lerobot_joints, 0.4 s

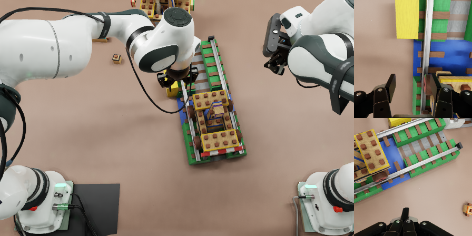R joints 6 -29 23 -148 24 133 -63, 380 -279 279, 15 21 -97, 97 -24 10, 0. L joints -41 19 -15 -109 5 126 -70, 351 25 178, -3 0 -100, 19 -98 -1, 55. Camera -93 19 1035, 35 1 -94, 0 -100 -1
{"right_j1.pos": 6.0, "right_j2.pos": -28.7, "right_j3.pos": 23.4, "right_j4.pos": -148.2, "right_j5.pos": 24.1, "right_j6.pos": 133.4, "right_j7.pos": -63.4, "right_grip.pos": 0, "left_j1.pos": -41.3, "left_j2.pos": 18.6, "left_j3.pos": -15.2, "left_j4.pos": -109.3, "left_j5.pos": 4.9, "left_j6.pos": 125.7, "left_j7.pos": -69.5, "left_grip.pos": 62}

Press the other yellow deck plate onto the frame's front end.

{"right_j1.pos": 5.0, "right_j2.pos": -17.5, "right_j3.pos": 28.9, "right_j4.pos": -139.4, "right_j5.pos": 17.8, "right_j6.pos": 127.4, "right_j7.pos": -60.3, "right_grip.pos": 0, "left_j1.pos": -36.6, "left_j2.pos": 8.6, "left_j3.pos": -14.1, "left_j4.pos": -122.5, "left_j5.pos": 0.7, "left_j6.pos": 129.0, "left_j7.pos": -61.6, "left_grip.pos": 63}
